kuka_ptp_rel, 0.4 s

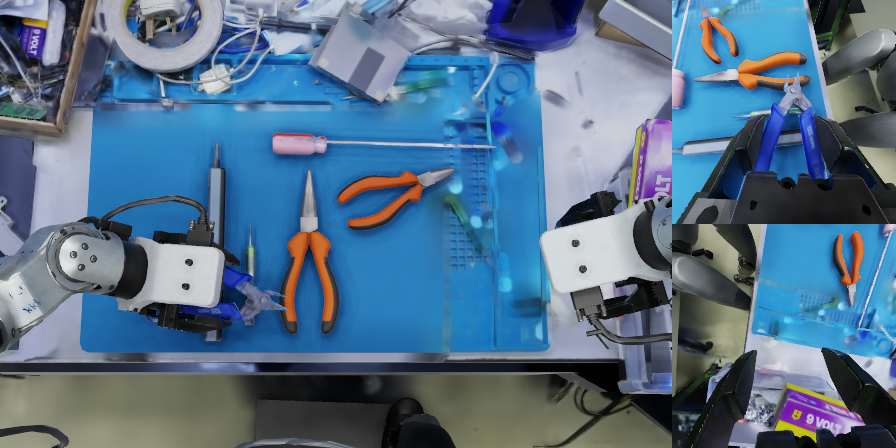R joints -70 -86 60 7 25 -7 83, 254 -221 112, -8 32 -94, 97 24 -1, 67. L joints -86 78 -106 -5 -50 -9 -43, 226 97 40, -7 -70 -71, -100 10 0, 52. Camera 141 5 847, 19 -1 -98, 4 -100 2

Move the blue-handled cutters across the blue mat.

R: GRIP(68.1)
L: PTP_REL {A1 1.29, A2 -6.63, A3 7.69, A4 -8.33, A5 -5.95, A6 16.29, A7 13.18}
L: GRIP(12.3)
